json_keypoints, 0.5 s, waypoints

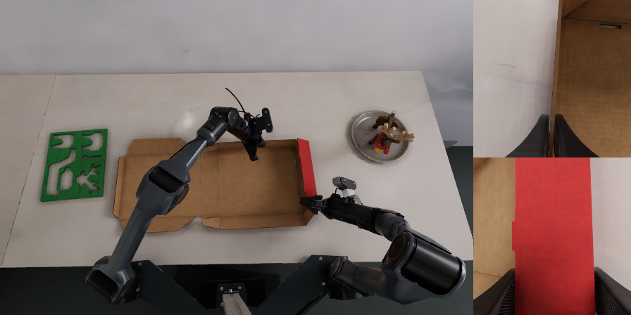R 213 -242 58, 40 61 -68, 1 -75 -67, 55. L 422 -104 37, 1 -52 -85, -100 -8 4, 4. Camera 7 -11 956, 37 -1 -93, -2 -100 0
{"right": {"points": [165.6, -315.4, 140.3, 212.7, -213.7, 83.4, 213.4, -269.8, 33.3]}, "left": {"points": [420.5, -41.1, 139.5, 409.9, -104.8, 37.7, 433.4, -102.8, 36.8]}}

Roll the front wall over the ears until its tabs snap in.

{"right": {"points": [173.0, -277.8, 159.2, 199.8, -183.8, 81.5, 198.7, -240.8, 42.7]}, "left": {"points": [413.4, -49.4, 136.2, 402.6, -114.1, 35.2, 422.4, -111.7, 33.6]}}
